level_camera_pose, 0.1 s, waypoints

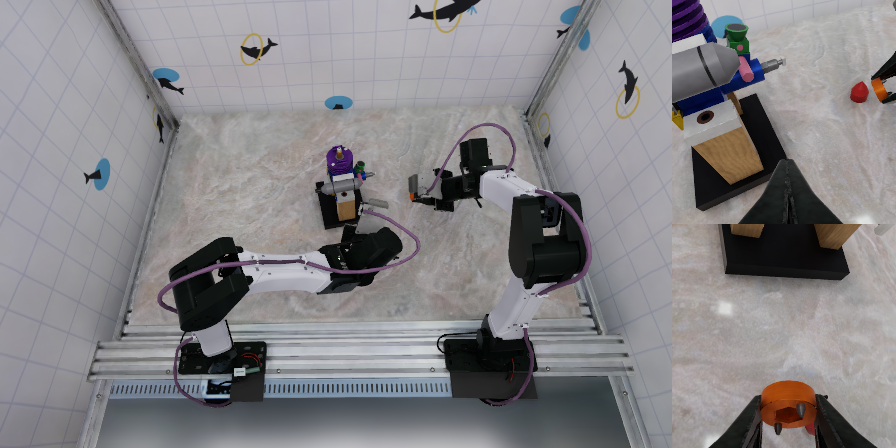R 173 859 565, -67 68 30, 1 -39 92, 27. L 41 794 463, 14 37 92, 97 13 -20, 0. Camera 945, -4 87 49, 100 4 0
R543715391433568530501461592027 L510699366514537592597513480000

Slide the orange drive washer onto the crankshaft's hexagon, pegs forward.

R531705402413541527493434575020 L509692366514530594599500485000
